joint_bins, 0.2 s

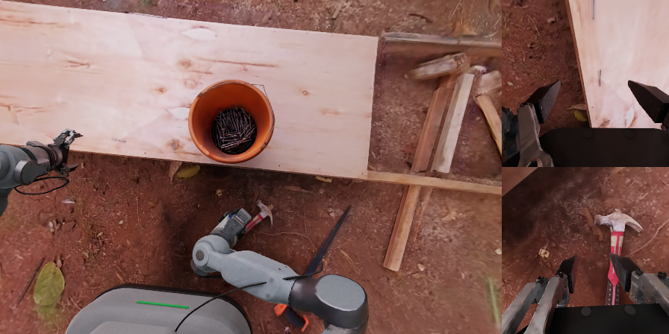R joints -16 47 -75 104 126 31 65, 319 -204 -13, 26 -20 -95, -58 -82 1, 45. L joints 37 -39 6 -98 -145 -20 -76, 481 299 139, 24 -4 -97, 96 -13 24, 91. Camera 418 -228 1166, 7 0 -100, 11 -99 0

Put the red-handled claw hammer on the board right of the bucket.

115 119 132 123 129 138 117 142 128 128 128 128 128 128 128 227
